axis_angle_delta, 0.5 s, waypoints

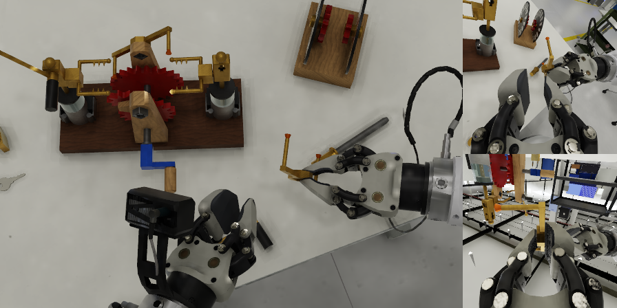R 395 -109 138, 43 88 -21, -90 41 -12, 10. L 373 -13 191, 68 -69 -25, -54 -70 46, 20. Camera 204 50 925, 30 -9 -95, -29 -96 0

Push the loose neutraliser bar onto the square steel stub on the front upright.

right position: 0.2 0.3 0.2; rotation: 0.19 0.57 -0.80 7.0; gripper: 0.0
left position: 0.9 -2.7 0.2; rotation: -0.51 0.84 0.18 1.5; gripper: 2.0
